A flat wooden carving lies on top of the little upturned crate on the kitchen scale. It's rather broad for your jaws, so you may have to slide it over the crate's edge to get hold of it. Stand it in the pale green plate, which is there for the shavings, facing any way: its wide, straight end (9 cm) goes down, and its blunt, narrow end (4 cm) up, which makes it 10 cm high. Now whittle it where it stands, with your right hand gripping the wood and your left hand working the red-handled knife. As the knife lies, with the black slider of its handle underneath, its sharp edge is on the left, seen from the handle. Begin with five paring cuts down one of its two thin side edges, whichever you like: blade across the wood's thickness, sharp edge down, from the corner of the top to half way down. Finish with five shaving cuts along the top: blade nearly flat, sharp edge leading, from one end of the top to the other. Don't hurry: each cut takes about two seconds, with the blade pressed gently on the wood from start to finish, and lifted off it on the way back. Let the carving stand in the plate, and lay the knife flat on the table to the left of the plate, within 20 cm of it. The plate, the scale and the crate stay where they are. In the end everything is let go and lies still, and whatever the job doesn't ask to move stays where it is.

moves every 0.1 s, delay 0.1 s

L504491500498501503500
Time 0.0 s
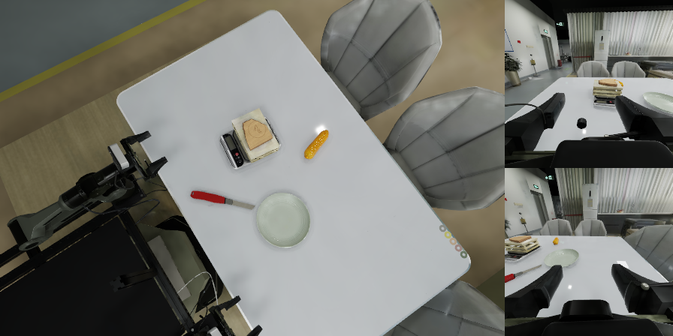C577 R497751203578517560561500421084 L425746326582504556556505417083

L509483500495502505500
L521467504492503509500
L533450506490505511500
L547448510489506512500
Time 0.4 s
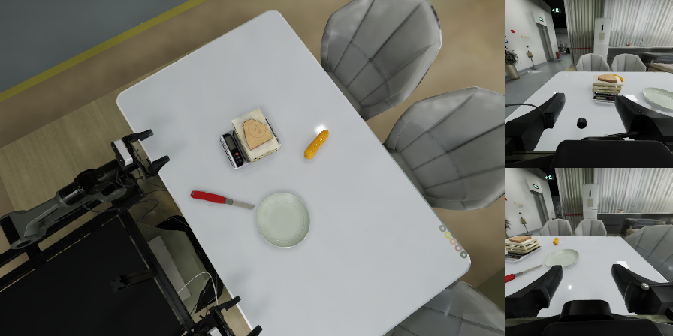C577 R497751203578517560561500421084 L428743327582517555555505416083

L556454513488506513500
L563467516488505513495
L567475517488504512495
L569486517490503511500
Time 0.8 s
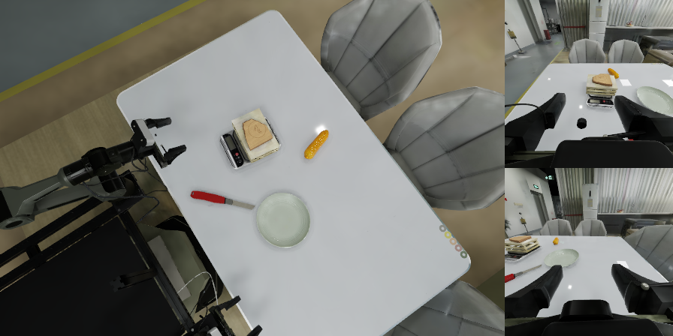C577 R497751203578517560561500421084 L446732332580539546549503413080

L569492516491503511500
L568501514492502511500
L566504513493502509500
L563510510494502508500
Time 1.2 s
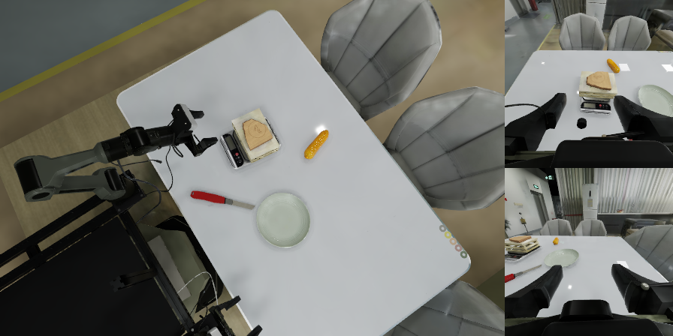C577 R497751203578517560561500421084 L469737338571559538546501411079

L561514509495502508500
L552512505496501506500
L543508503497501504500
L531499500499501502500
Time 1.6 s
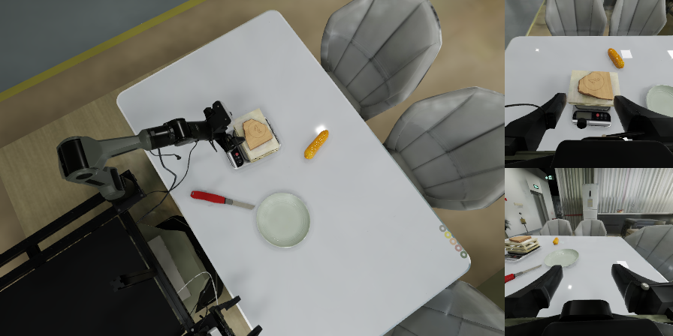C577 R497751203578517560561500421084 L488750342562572532545500411079

L522491499500500500500
L512481497
L506474497501500495500
L502470497502500494500
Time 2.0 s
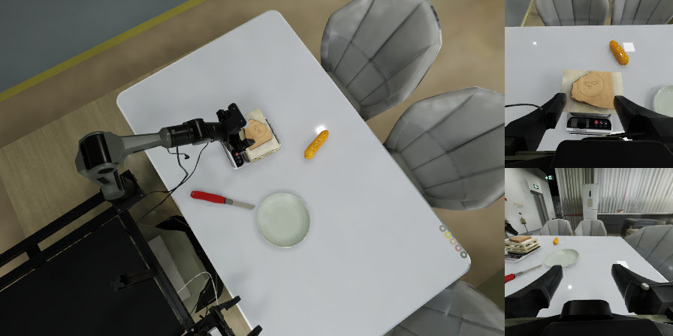C577 R497751203578517560561500421084 L495757343558576530545501410079

L502468497502500494500
L502468497502500494500
L502468497502500494500
L500472497501500495500
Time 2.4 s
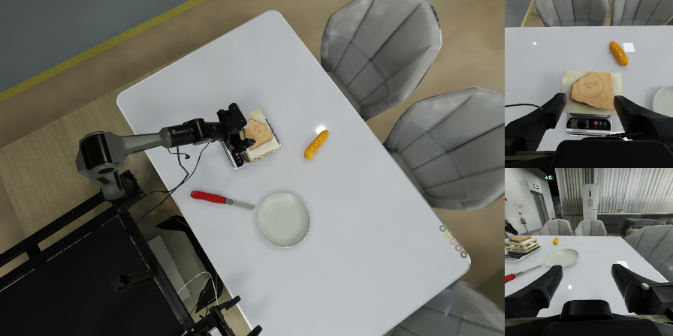C577 R497751203578517560561500421084 L495756343559575530545501411079

L500480498501500497500
L499490499
L500497499
hold
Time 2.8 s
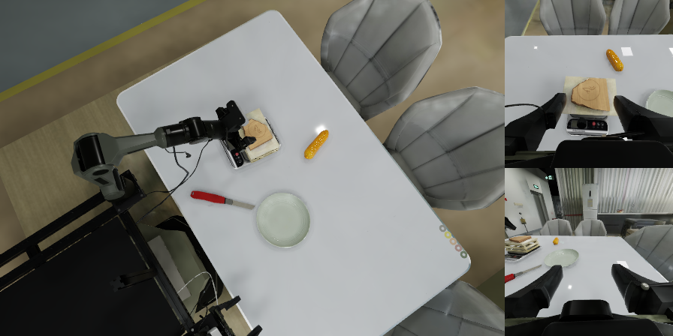C577 R497751203578517560561500421084 L495750343561573531545500411079

hold
hold
hold
L508502504500500499489
L516503507501500499489
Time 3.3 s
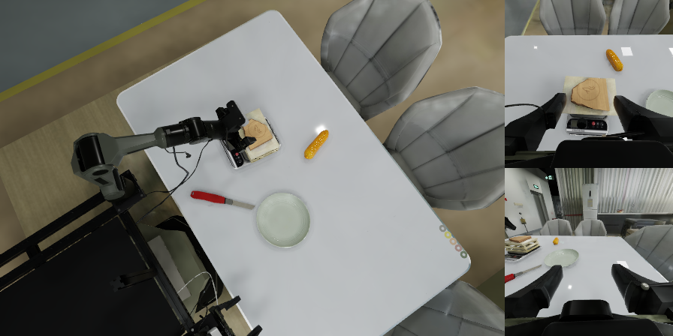C577 R497751203578517560561500421084 L496749342561573531545500411076

L531507512501501498479
L542512517501501498483
L548513519502501497477
L550512520502500496484
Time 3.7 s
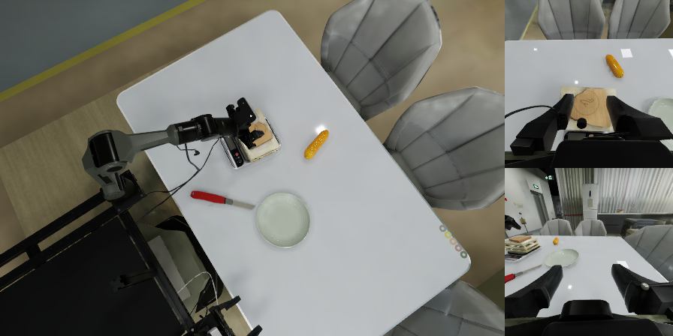C577 R497751203578517560561500421084 L505751346562572531544501410049

L547511519501500497477
L544511519501500497484
L526516512499500502485
L510521505497500507492
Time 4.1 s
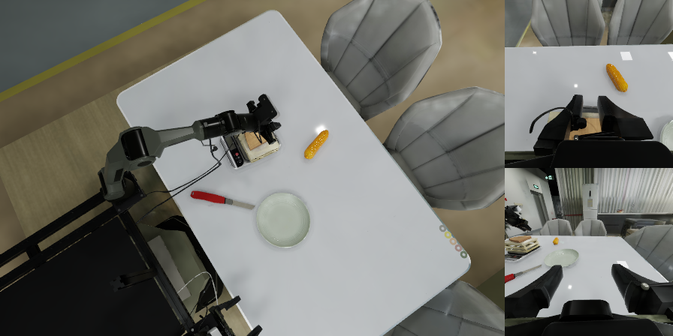C577 R497751203578517560561500421084 L521758352564570532544501410021

L498519500496500509493
L495514498496501508500
L494508497496501506500
L494505497497501504500
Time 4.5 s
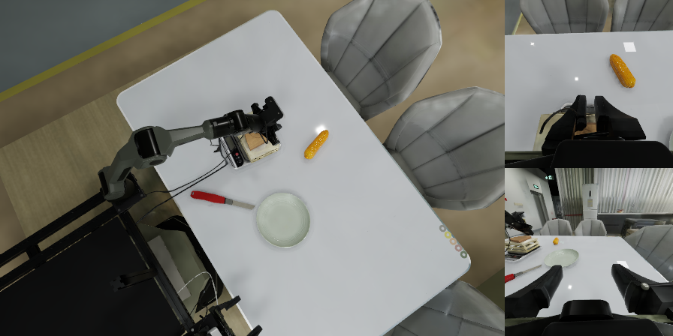C577 R497751203578517560561500421084 L522766352556577528544501410012

L495501498498500502500
L497498500
L497497500
L497496500
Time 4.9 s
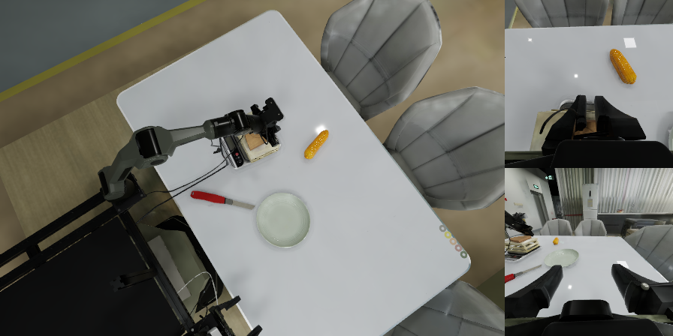C577 R497751203578517560561500421084 L521767351554580527543501410012

L498496500
L498496500
L498496500
L498496501
L498496501
L499497501
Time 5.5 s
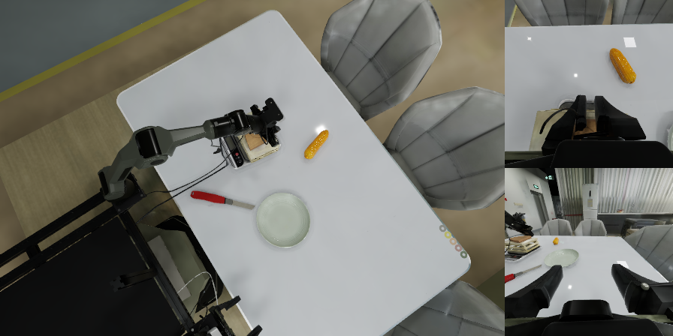C577 R497751203578517560561500421084 L521767351554580526543500410012

L499498501
L498500502
hold
hold
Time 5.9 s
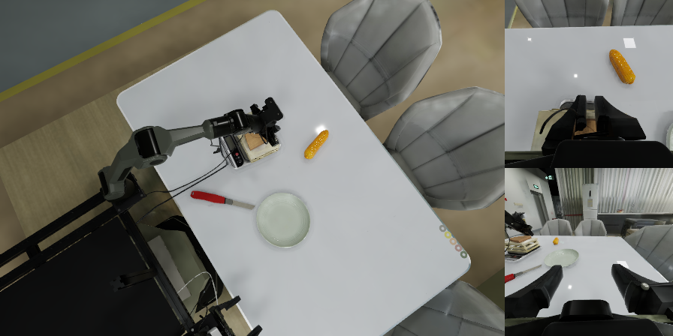C577 R497751203578517560561500421084 L521766351555579526543500410012

hold
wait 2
L494502498
L488503497
L485506495
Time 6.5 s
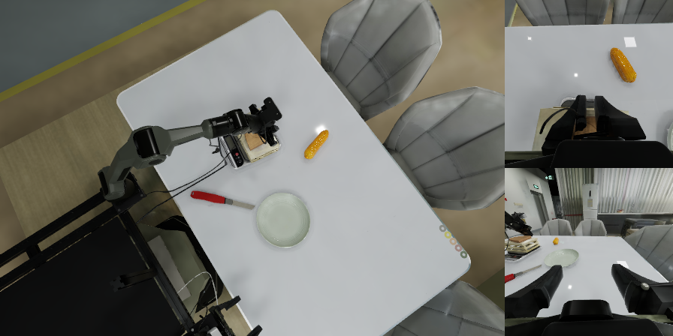C577 R497751203578517560561500421084 L519767351554580526543500410012

L485510494
L486510494
L486510493
L484510493
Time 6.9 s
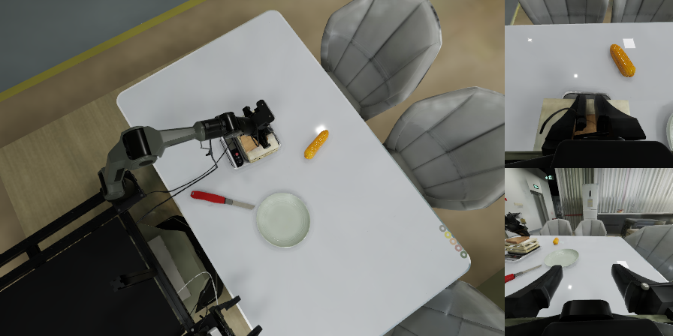C577 R497751203578517560561500421084 L514766349556579527543500410012

L484510492
L487510493
L490509494
L494509495
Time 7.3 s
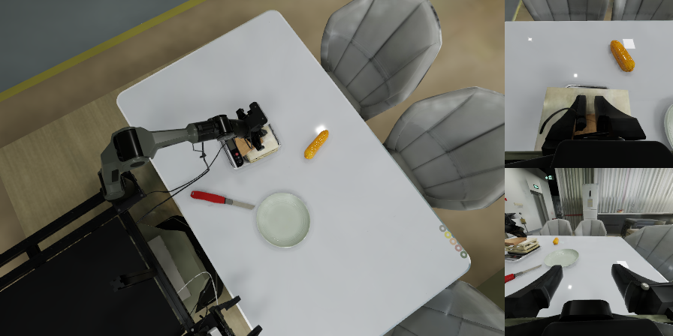C577 R497751203578517560561500421084 L509766347556579527544500410012

L495509495
L497509496
L498509497
L500496498
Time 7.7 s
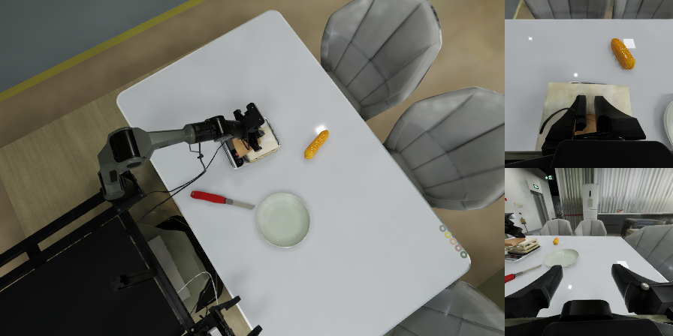C577 R497751203578517560561500421084 L507766347556579527544500410012

L500483498
L497473496498496495504
L494465495496491487500
L487472491492486478510
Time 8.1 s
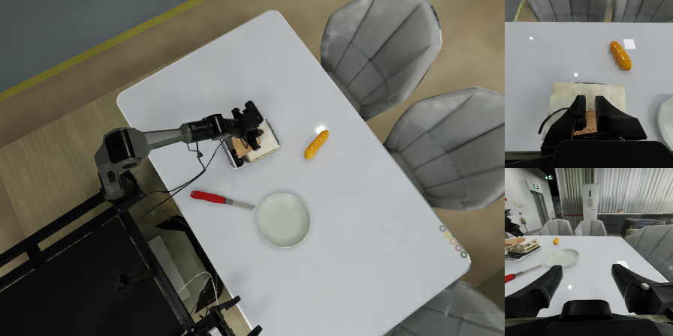C577 R497751203578517560561500421084 L505760346556578527546498411014

L482481488488483473508
L478490486485484470510
L476492486483485468507
L478495488483488470510
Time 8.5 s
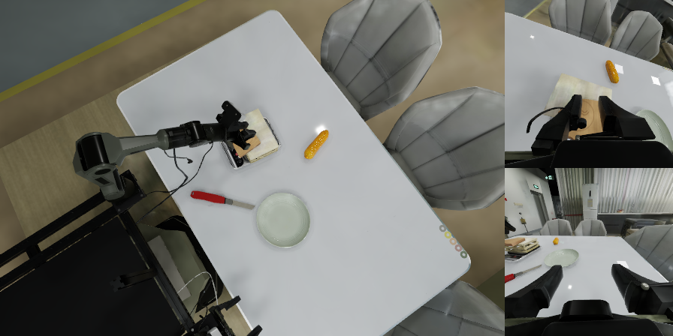C577 R497751203578517560561500421084 L497753342571564531558473423027

L487498492485492477508
L486500490483494477500
L483504488479495476507
L479508486474494474506
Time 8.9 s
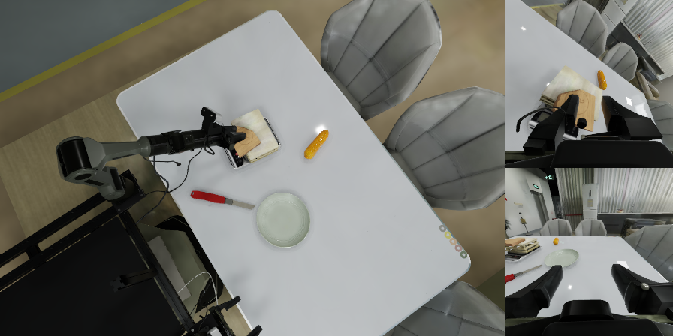C577 R497751203578517560561500421084 L489751338582548531556445438038

L482512488470495474509
L486515489468496475507
L491518491466497477510
L495522493464498480507
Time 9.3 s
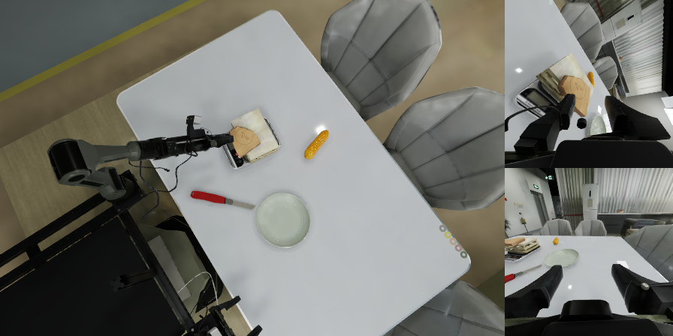C577 R497751203578517560561500421084 L480753335591533526541416465050

L500525496467499484507
L503525498470500487500
L505521499477500490500
L505518500482500493500
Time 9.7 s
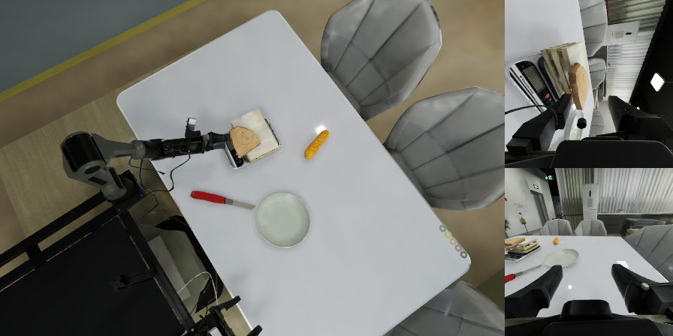C577 R497751203578517560561500421084 L479758334595524520525403497058

L505513500489500496500
L504511500493500498500
L503509500496500499500
L503509500497500499500
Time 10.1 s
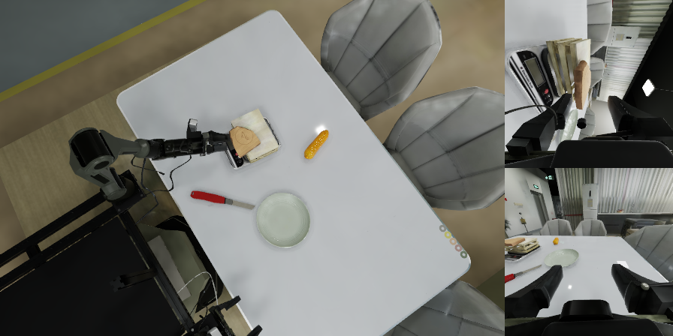C577 R497751203578517560561500421084 L480760333596522518521403507058

L503509500497500499500
L503509500497501499500
L502507500
L501503500
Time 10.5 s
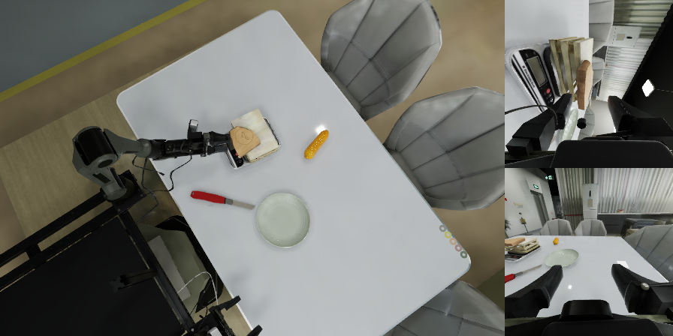C577 R497751203578517560561500421084 L480762333596522517521403509058

hold
hold
hold
L506501500500499499500
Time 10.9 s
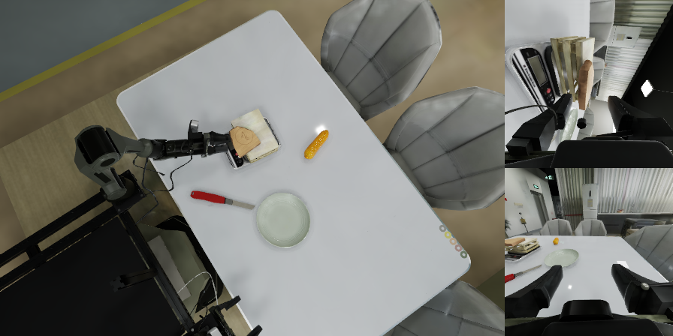C577 R497751203578517560561500421084 L480762333596522517520403510058

L512502500500497499500
L517501500500496498500
L519499499501496497500
L520498499501497497500
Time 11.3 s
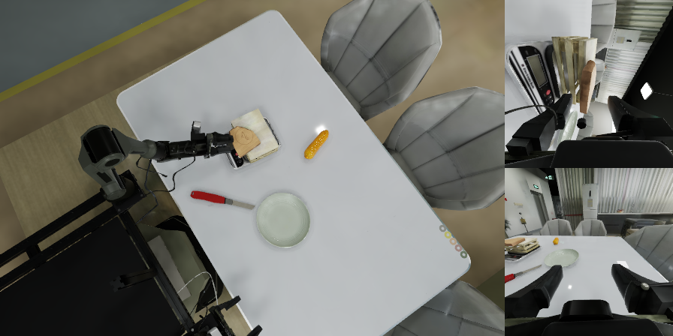C577 R497751203578517560561500421084 L483764333596522519520403512058

L520498499501497497500
L515497499501498497489
L510496500501499498489
L506494500502500498481
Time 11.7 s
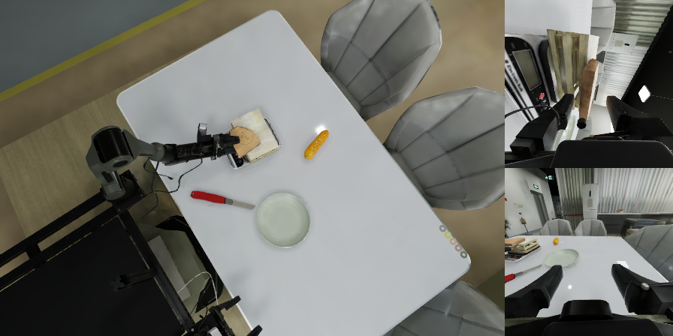C577 R497751203578517560561500421084 L488765334595521523518402513050

L505494499502500498486
L504494499502500499480
L504493499502500498486
L504493499502501498472
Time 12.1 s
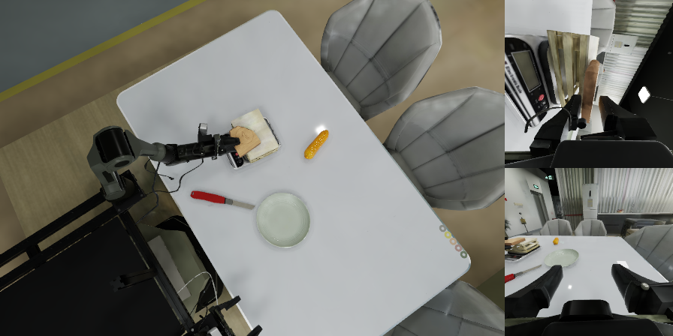C577 R497751203578517560561500421084 L488766334595520523518402513025

L504493498502501498478
L504494498501501499483
L503495498501501499483
L501497499501500499483
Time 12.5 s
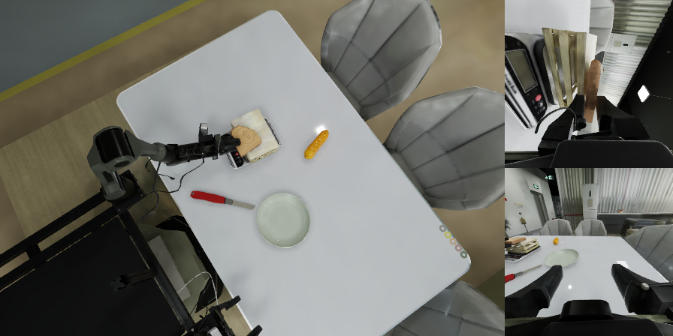C577 R497751203578517560561500421084 L489765334595519523517402512017

L500487499
L499476499
L497473491510506502490
L495476482519512504490
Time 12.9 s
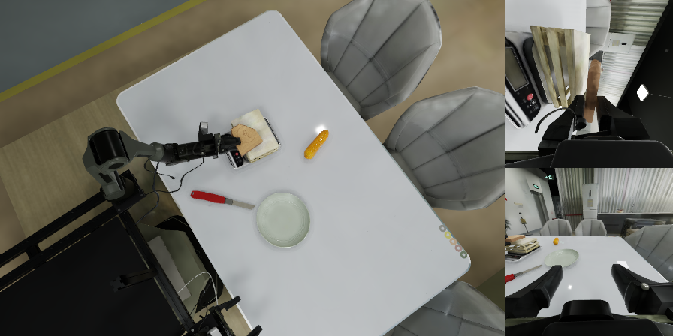C577 R497751203578517560561500421084 L489760333596518523516402510017

L495485474527517506490
L493492472531519506490
L492497473533519505490
L491500474533519505490
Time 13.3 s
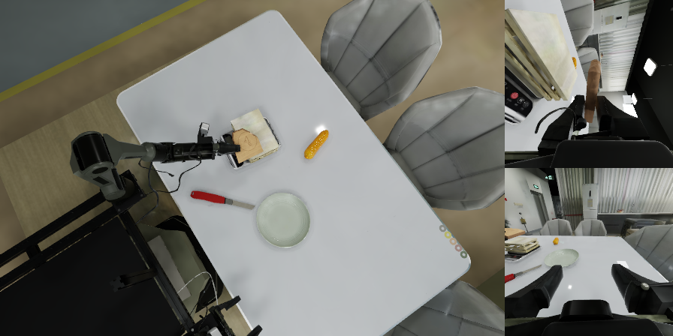C577 R497751203578517560561500421084 L489753324598516508518404478017

L492501475533519503490
L493501475533518502490
R502498504496498501500 L494502477533518501490
R504497508493497502500 L494501477533518499490
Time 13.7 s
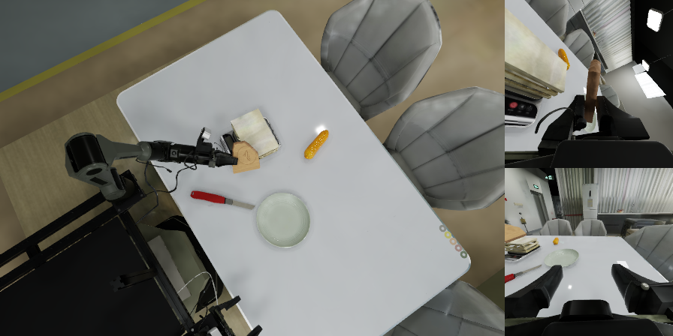C577 R497751203578517560561500421084 L487752315598518491509420441017

R510491519486493500500 L496500479533518498490
R515480529482489495500 L497499480532519496490
R520468542481483486493 L499499481532519495490
R523465552481480480493 L499499482531519494490
